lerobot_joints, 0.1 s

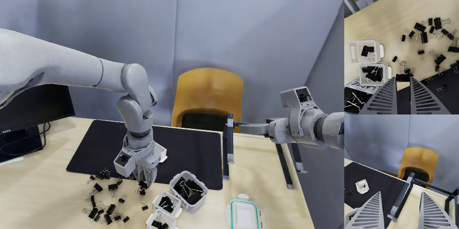R joints -49 -73 -14 -123 113 -64 -32, 595 -211 290, 70 32 -64, 42 -91 0, 88. L joints -35 20 141 -86 26 -53 -22, 491 121 90, 2 -2 -100, 44 90 -1, 29. Camera 20 12 800, 76 5 -65, 9 -100 3
{"right_j1.pos": -48.7, "right_j2.pos": -72.8, "right_j3.pos": -13.8, "right_j4.pos": -122.7, "right_j5.pos": 112.5, "right_j6.pos": -64.0, "right_j7.pos": -32.1, "right_grip.pos": 73, "left_j1.pos": -35.1, "left_j2.pos": 19.8, "left_j3.pos": 140.8, "left_j4.pos": -85.6, "left_j5.pos": 26.4, "left_j6.pos": -53.2, "left_j7.pos": -22.1, "left_grip.pos": 25}

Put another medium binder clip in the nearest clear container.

{"right_j1.pos": -48.7, "right_j2.pos": -72.8, "right_j3.pos": -13.8, "right_j4.pos": -122.7, "right_j5.pos": 112.5, "right_j6.pos": -64.0, "right_j7.pos": -32.1, "right_grip.pos": 75, "left_j1.pos": -37.2, "left_j2.pos": 18.6, "left_j3.pos": 141.1, "left_j4.pos": -92.3, "left_j5.pos": 20.2, "left_j6.pos": -48.0, "left_j7.pos": -27.4, "left_grip.pos": 19}
